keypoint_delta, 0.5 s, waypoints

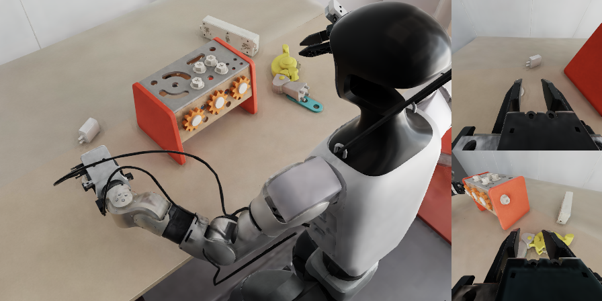R 190 651 841, -91 40 7, 11 8 99, 38. L -265 703 528, -51 28 81, 84 -3 54, 32. Camera 780, 0 78 62, 100 0 0

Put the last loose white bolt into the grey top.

R500500500499499495500500504 L489527492481500494480498480
